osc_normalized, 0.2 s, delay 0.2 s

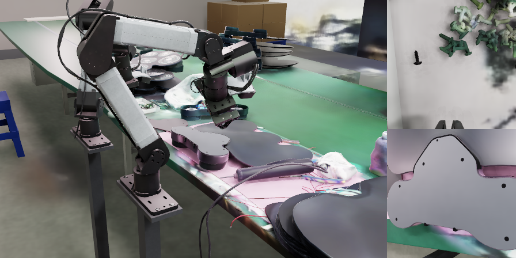R 234 -171 177, 39 53 -75, -4 -80 -59, 98. L 256 497 39, 17 13 -98, 3 -99 -12, 5. Camera -371 -1055 526, 48 80 -35, 86 -52 0

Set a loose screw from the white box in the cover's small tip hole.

[0.000, 0.000, 0.000, 0.000, 0.000, 0.000, -1.00, 0.002, -0.008, 0.008, -0.009, -0.006, -0.014, 1.00]
